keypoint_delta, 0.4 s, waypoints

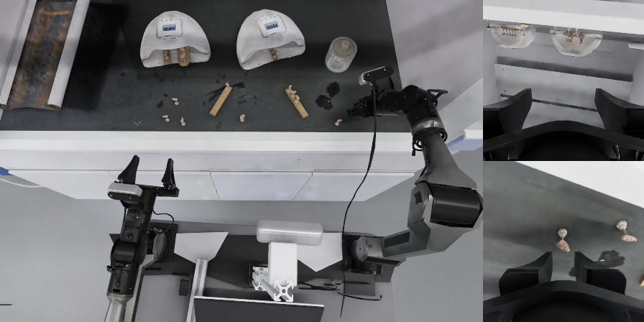R 347 801 433, -15 88 44, -94 0 -33, 25. L -229 748 242, 14 5 99, -99 10 13, 86. Camera 852, 0 95 31, 100 0 0

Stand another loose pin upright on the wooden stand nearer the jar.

R500528501506499501497500498 L500500500
